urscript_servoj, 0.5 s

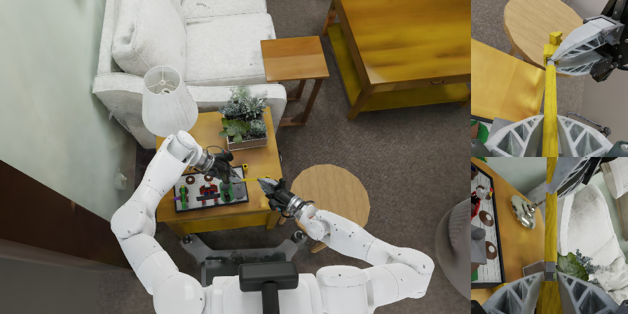R joints -73 -28 26 -106 -15 -4 -16, 438 -77 205, 71 65 -26, 50 -22 84, 18. L joints 23 -52 -11 -64 -45 36 -71, 443 22 235, -21 -71 -68, -86 -19 47, 11. Camera 17 59 1433, 40 -2 -92, -7 -100 -1
servoj([-1.2697, -0.4955, 0.4491, -1.8456, -0.2653, -0.0719, -0.2838]) # right
rq_move(212) # right
servoj([0.4017, -0.9118, -0.1914, -1.1164, -0.7904, 0.6304, -1.2422]) # left
rq_move(230) # left

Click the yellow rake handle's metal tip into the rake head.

rq_move(242) # right
servoj([0.4065, -0.9395, -0.1942, -1.1089, -0.7941, 0.6399, -1.2221]) # left
rq_move(255) # left
